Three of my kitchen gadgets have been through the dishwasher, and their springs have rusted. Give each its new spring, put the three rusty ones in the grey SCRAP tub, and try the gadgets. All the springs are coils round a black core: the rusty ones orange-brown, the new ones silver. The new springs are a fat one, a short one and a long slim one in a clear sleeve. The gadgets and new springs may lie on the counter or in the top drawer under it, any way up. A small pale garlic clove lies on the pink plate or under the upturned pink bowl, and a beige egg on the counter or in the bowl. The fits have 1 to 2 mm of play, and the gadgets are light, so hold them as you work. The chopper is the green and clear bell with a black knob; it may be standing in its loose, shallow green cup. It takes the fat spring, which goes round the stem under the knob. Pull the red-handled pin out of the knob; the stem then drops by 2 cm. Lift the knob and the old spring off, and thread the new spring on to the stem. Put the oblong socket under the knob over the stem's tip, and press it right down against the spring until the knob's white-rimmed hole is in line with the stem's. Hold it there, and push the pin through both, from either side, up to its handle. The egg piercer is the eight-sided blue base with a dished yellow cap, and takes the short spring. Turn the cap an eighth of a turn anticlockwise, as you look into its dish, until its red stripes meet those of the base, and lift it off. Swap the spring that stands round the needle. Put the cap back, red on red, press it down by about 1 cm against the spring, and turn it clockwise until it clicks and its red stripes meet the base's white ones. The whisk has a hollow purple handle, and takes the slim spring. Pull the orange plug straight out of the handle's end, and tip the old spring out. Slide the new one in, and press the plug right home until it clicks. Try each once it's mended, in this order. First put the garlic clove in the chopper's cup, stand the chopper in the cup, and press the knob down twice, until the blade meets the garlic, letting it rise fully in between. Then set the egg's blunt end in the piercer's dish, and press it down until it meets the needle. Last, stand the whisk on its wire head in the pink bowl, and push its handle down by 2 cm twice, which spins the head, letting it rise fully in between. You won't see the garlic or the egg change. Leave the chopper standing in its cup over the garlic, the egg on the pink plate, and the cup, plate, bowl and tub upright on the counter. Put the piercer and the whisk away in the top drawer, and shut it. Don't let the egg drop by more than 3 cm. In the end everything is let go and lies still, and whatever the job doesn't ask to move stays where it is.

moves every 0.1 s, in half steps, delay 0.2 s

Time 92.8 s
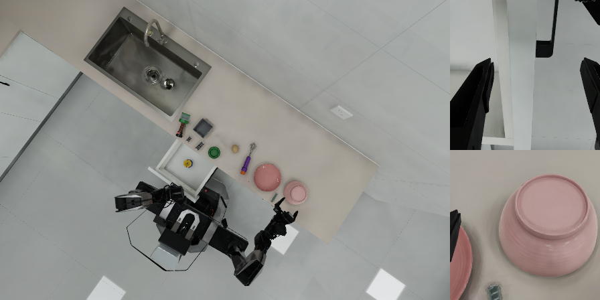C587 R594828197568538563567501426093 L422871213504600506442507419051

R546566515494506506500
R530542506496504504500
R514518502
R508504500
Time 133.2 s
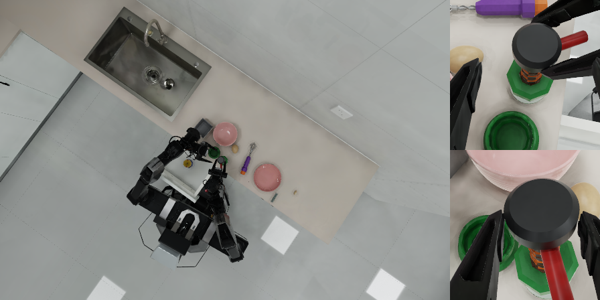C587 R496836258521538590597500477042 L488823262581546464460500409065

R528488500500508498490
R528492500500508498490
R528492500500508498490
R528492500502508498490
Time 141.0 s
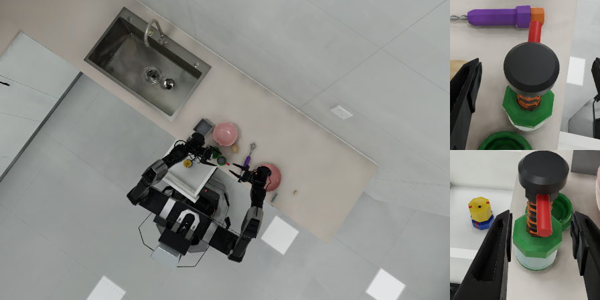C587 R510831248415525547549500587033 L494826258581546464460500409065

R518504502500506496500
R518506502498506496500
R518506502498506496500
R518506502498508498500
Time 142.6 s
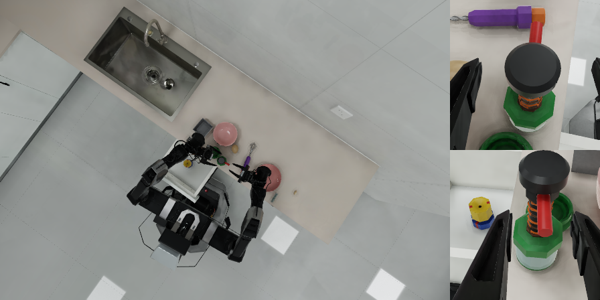C587 R509831248415525547548500587033 L495827258582545465460501408065

R520504502500506496500 L512528494
R520504502498508498500 L510524494
R520506502498508498500 L506516496498498500500
R518506500498506496500 L504512498
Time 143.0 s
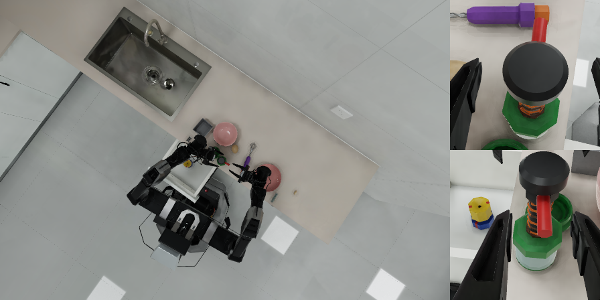C587 R510831248415525547548499587033 L497832257582546466461501408065

R518504500498506496500 L504514498
R520504502498506496500 L506514496
R520502502498506496500 L506516496
R520502504500508496500 L506512498
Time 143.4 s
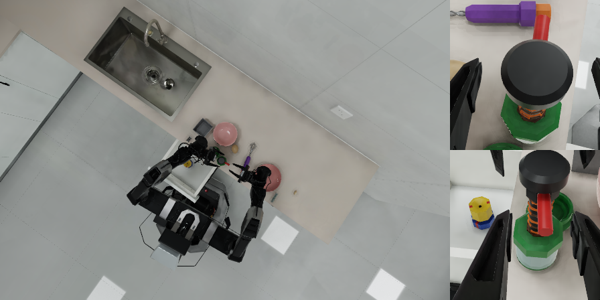C587 R509831248415525547548500587033 L498834256583545466462500407065

R520504502500508496500 L504510498
R518506500498506498500 L502506500500500500460
R518504502498506496500 L500502500500500500460
R520504502498506496500 L500502500500500500460
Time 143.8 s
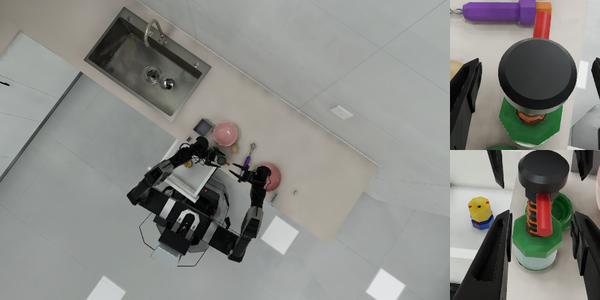C587 R509831248415524547549500587033 L499836256582545466462500407058

R520502502498506496500 L500502500500500500460
R520504502498508496500 L500502500500500500460
R520504502498508496500 L500502500500500500460
R518506500498506498500
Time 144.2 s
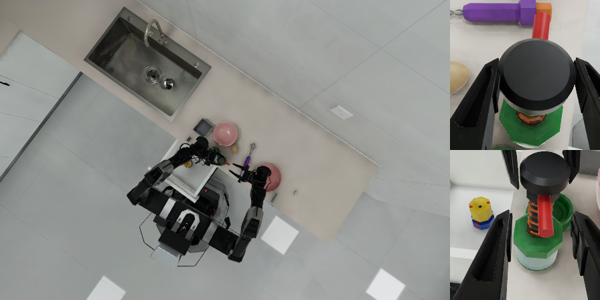C587 R509830248415525547548500587033 L499836256583545466462500408042

R520506502498506496500
R520506502498506496500
R520504502498508496500
R520504502498508496500
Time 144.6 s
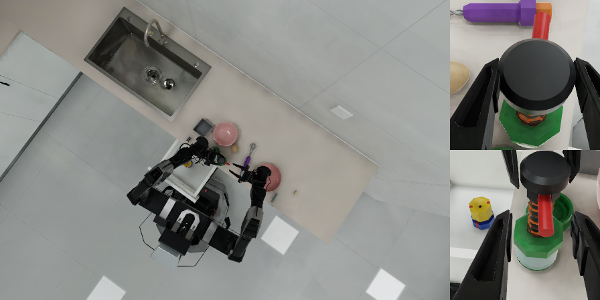C587 R509831248415525547548500588033 L499836256583545466462500408042

R518504502498506498500
R520506502498506496500
R520506502498508496500
R520504502498508496500
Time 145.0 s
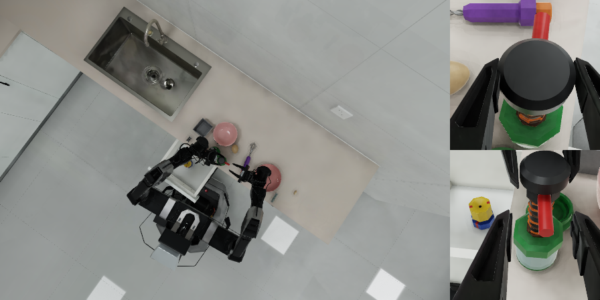C587 R509831248415525547548500587033 L499836256583545466462500408042

R518504500498506496500
R520504502498506496500
R520504502500506496500
R520504502500506496500
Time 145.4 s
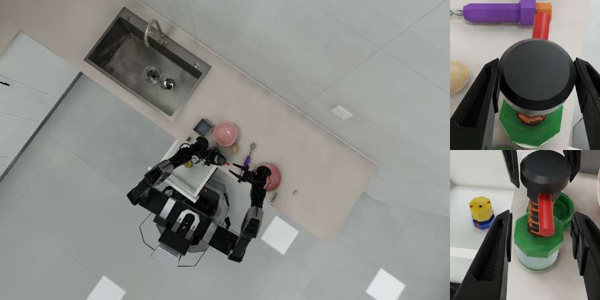C587 R509831248415525547548500587033 L499836256583545466462500408042

R520504502498508498500
R520504502498508498500
R518506500498506496500
R520506502498506496500
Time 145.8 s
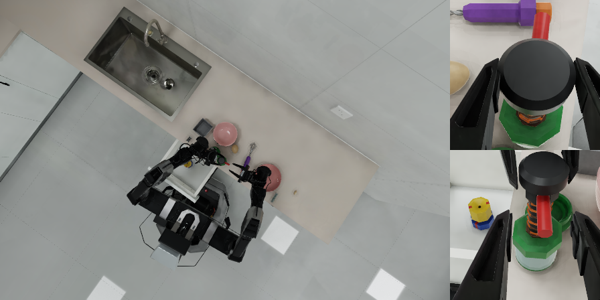C587 R510831248415524547549500587033 L499836256583545466462500408042

R520504502498506496500
R520502502500508496500
R520504502500508496500
R518504500498506496500
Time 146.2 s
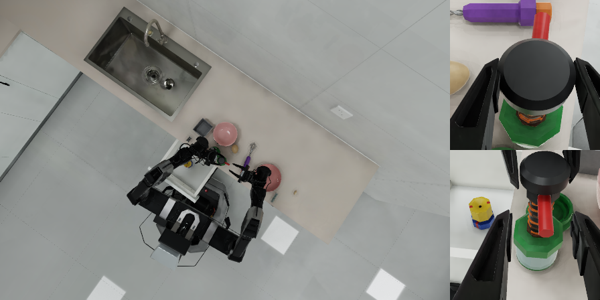C587 R509831248415525547548500587033 L499836256583545466462500408042

R518502502498506496500
R520502502498506496500
R520504502498506498500
R520504502498508498500
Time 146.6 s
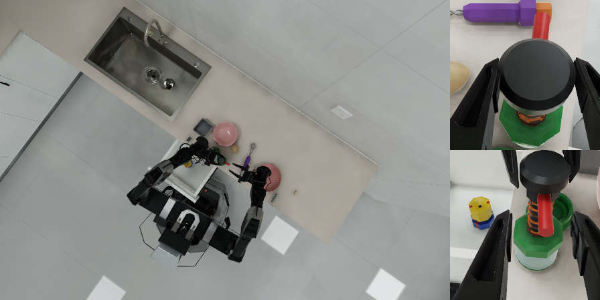C587 R509831248415525547548500587033 L499836256583545466462500408042

R520504502498508496500
R520504500498506496500
R520504502498506496500
R520504504500506496500
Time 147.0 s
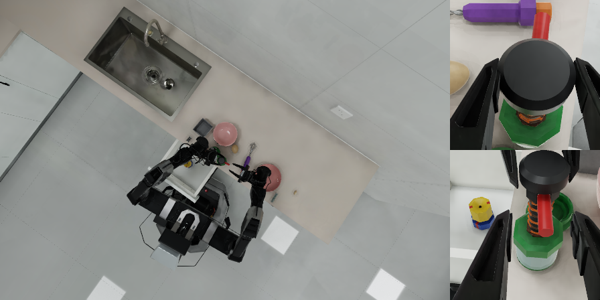C587 R509831248415525547549500587033 L499836256583545466462500408042

R520504502500506496500
R520504502498508496500
R520504502498508496500
R514512508498506496500
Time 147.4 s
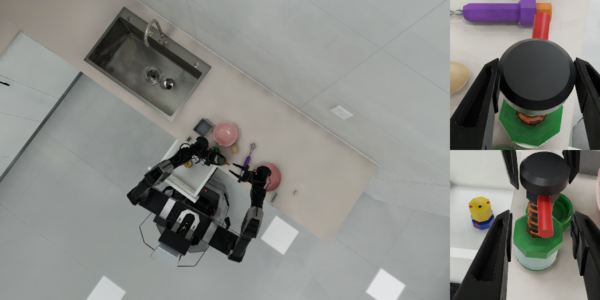C587 R509831248415525547548500588033 L499836256583545466462500408042

R508522514498506496500
R500532520498508494500
R496540522498508494500
R496536518498506496500
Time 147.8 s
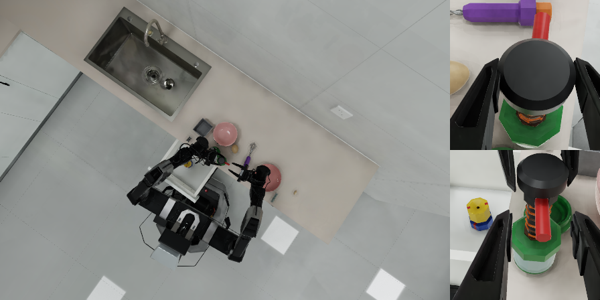C587 R508832250415525547549499587033 L499836256583545466462500408042

R500532514496506496500
R506528512496508496500
R508522510498508496500
R514516506498506496500
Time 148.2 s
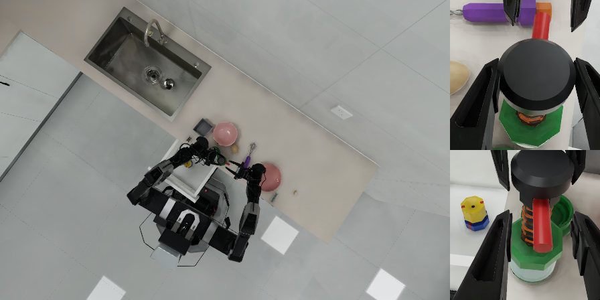C587 R504837253416526547549499587033 L499836256583545466462500408042

R516512506498506496500
R518510506498508496500
R518506506498508496467
R520506504498508498467
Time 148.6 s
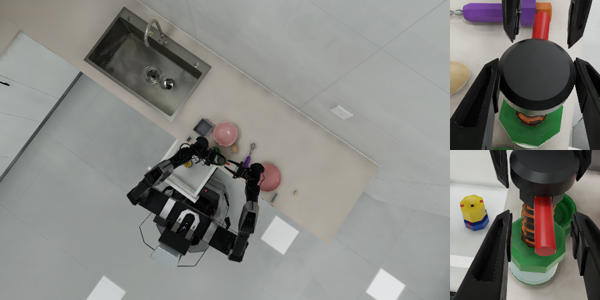C587 R503839253416526547548499587033 L499836256583545466462500408042

R520504504498508498482
R520504502498506496490
R520504502498506496490
R520504502498508498490
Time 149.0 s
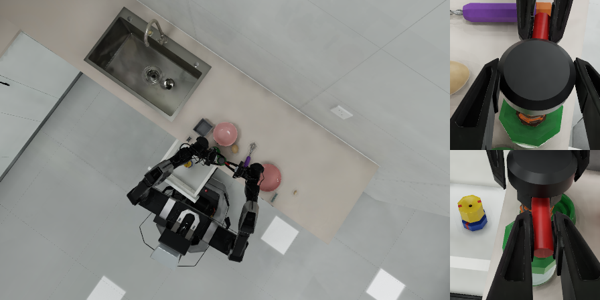C587 R503839254416526548549499587011 L499836256583545466462500408042

R514504502498504498490
R508504500498502500490
R508502500
R510502500
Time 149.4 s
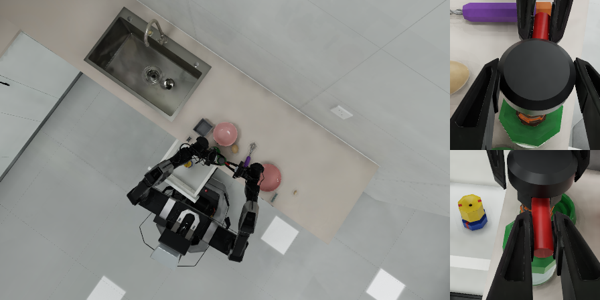C587 R503839254416526547549499587011 L499836256583545466462500408042

R510502500
R510502500
R504500500
R500500498498500500490
hold
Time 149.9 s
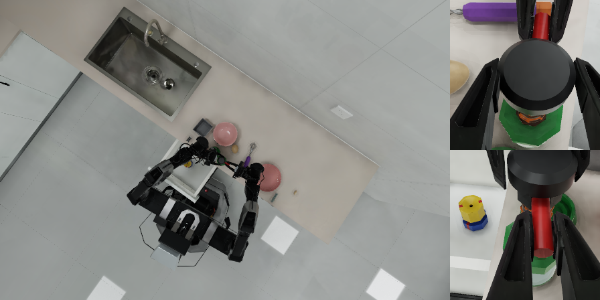C587 R503839254416526547549499587011 L499836256583545466462500407042

hold
hold
hold
hold
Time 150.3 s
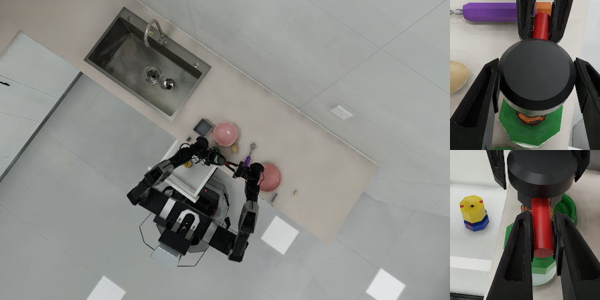C587 R503839254416526547549500587011 L499836256583545466462500408042

hold
R506500498 L500504500
R510502494 L500510500
R520502490 L500510500
R530500486 L500508502
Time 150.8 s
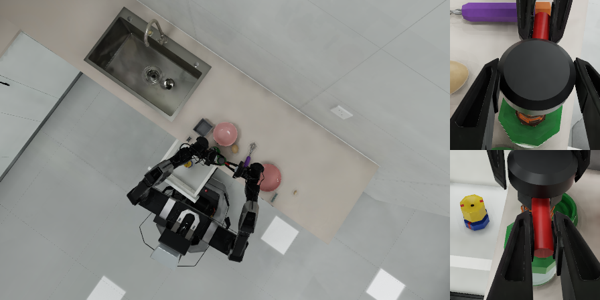C587 R503839253416527547548499588010 L499837255583545466462500408042

R538500482 L498506506
R542500483 L498504510
R544500483 L498506510
R546498485 L496506510
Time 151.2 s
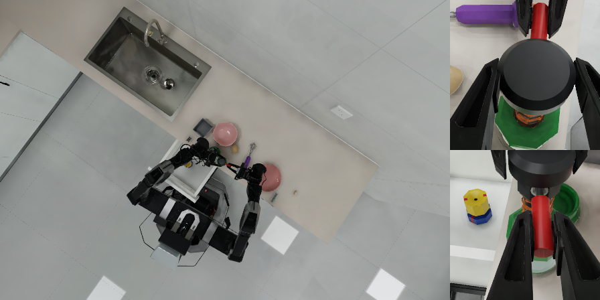C587 R506840251415526546547499588010 L500837254582545465461500408042

R548486495498508500490 L496506510
R548476505500510500490 L496504510
R548462519502514498490 L498504504
R550456525502516498490 L498504502
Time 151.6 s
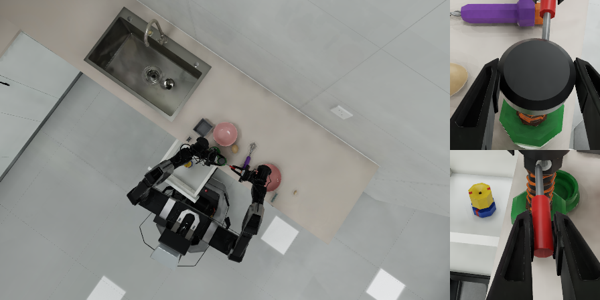C587 R511839248415526546548501588011 L500837255583545466462501408042

R540464520504514496490 L498504502
R536472518504512496490 L498500502
R534476518502512496490 L498496502
R536478518502512496490 L498492502
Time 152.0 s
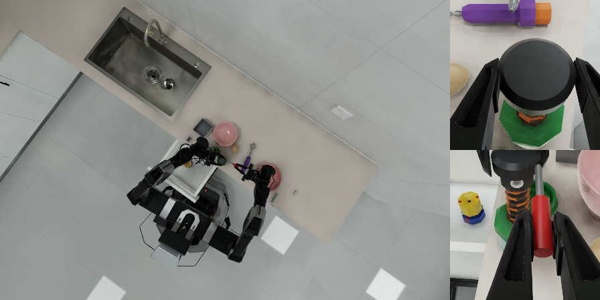C587 R516832251417525550552501585011 L500837255583545466462501408042

R534484514500512498490 L498492502
R532488512500512498490 L498494502
R528492508502510496490 L498496500
R528486510502510496490 L498488500
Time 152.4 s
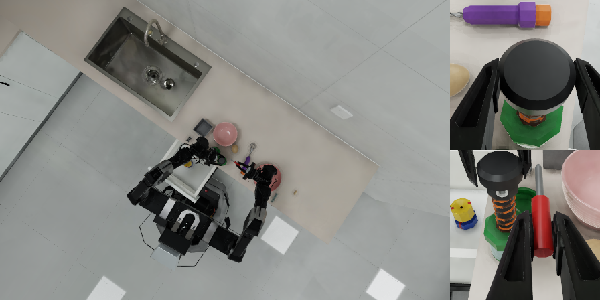C587 R518828253419525553555501583011 L500836255583545466462501408042

R532480514502510498490 L498478500
R530484512502510498490 L498480500
R528494506500508496490 L500486500
R524502504500506496490 L498492500
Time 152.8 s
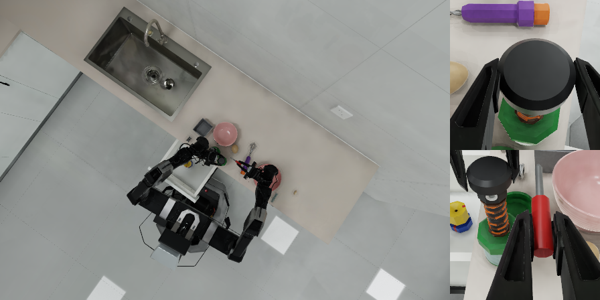C587 R519825255421525555557500582011 L499835255582546466462499407042

R524502504502506498490 L500492500
R522504504500506498490 L500494500
R522504504500506498490 L500492500
R522502504500506498490 L498492500
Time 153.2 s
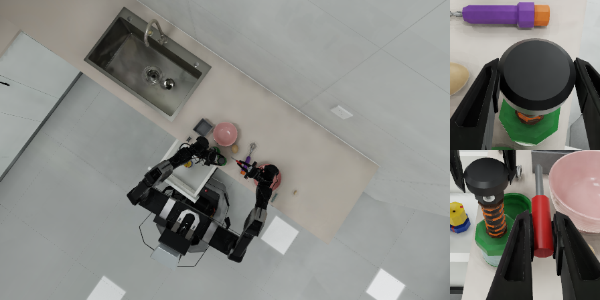C587 R520824255421525556558500582011 L499834255582546466462499407042

R522502504500506498490 L498492500
R522500504502508498490 L498492500
R522500504502508498490 L500494500
R520502502500506498490 L500494500
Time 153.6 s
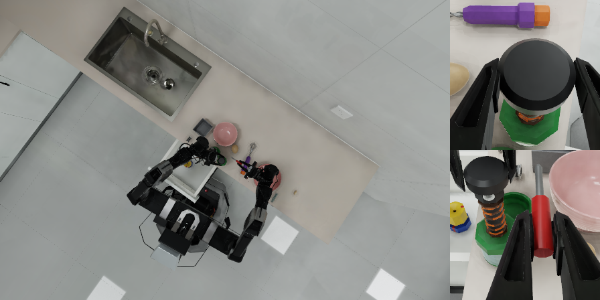C587 R520824255421525556558500582011 L499834255582546466462499407042

R520498502500506496490 L498494500
R522500502500506496490 L498492500
R522500504502506498490 L498492500
R522500504502506498490 L500492500
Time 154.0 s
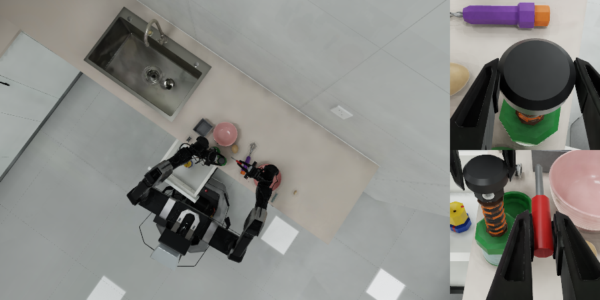C587 R520825255421526556558501582011 L499834255582546466462499407042

R522502502500506498490 L500494500
R520502502500506498490 L498494500
R522502502500506498490 L498492500
R522502504500506498490 L498492500
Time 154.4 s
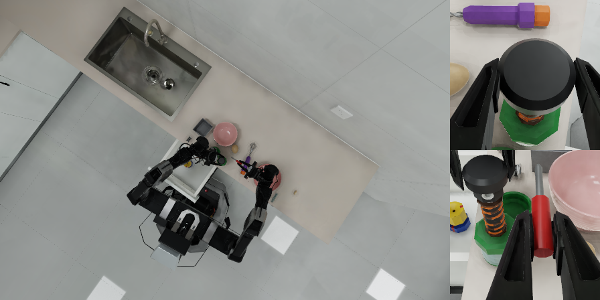C587 R520825255421525556558501582011 L499834255582546466462500407042

R518502502500506498490 L498486502
R512500502502506498490 L498478506
R514500502502506498490 L492480536500492498490
R516498502502506496490 L485486566502482498490
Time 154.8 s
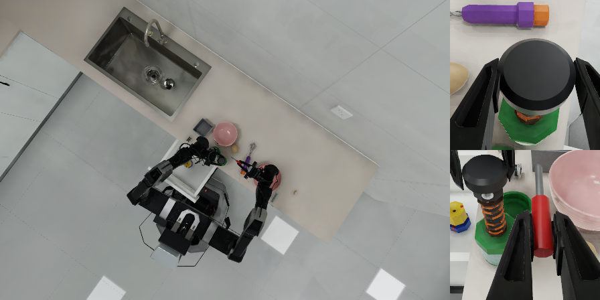C587 R520825255421525556558501582011 L499834255582546466462499407042

R516498502500506496490 L471502600502474500490
R516500502 L463514616500470498490
R516500504 L454524623500468498490
R516498504 L448526621500468500490
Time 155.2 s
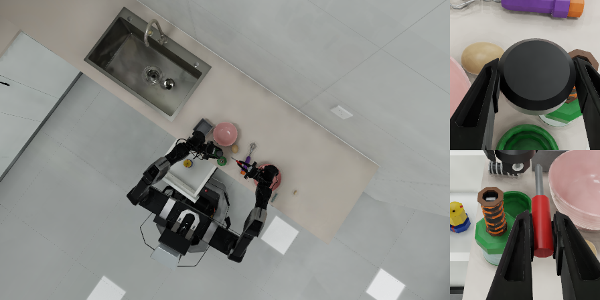C587 R520825255421526556558501581011 L496833269586546477474500403042

R516498504 L445526615500468500490
R516500504 L441522613502470498490
R516500504 L433522609500470498490
R516500504 L429522607500468498490
